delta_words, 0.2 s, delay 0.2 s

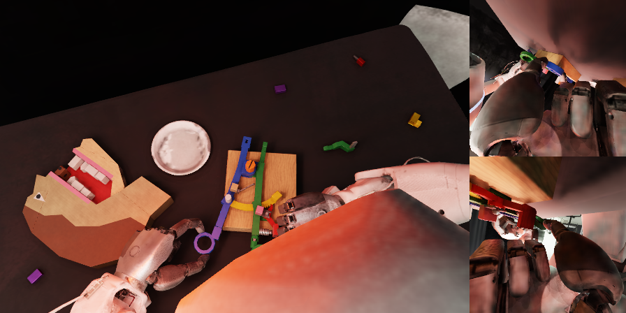R 65 731 92, -69 67 -26, 72 69 -11, 20, tips -51 -78 195, -47 -105 195, -28 -77 96, -8 -81 89, 9 -88 81. L -68 753 108, 70 68 22, -22 -8 97, 38, tips -56 69 196, -54 119 197, -29 79 95, -10 81 92, 9 87 82. Camera 801, 0 93 37, 100 0 0

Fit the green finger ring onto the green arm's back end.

R right 3 down 5 away 1 tipaway 0 open 8t499502501i499497501m500500500 L right 0 close 38i500500500m500500500
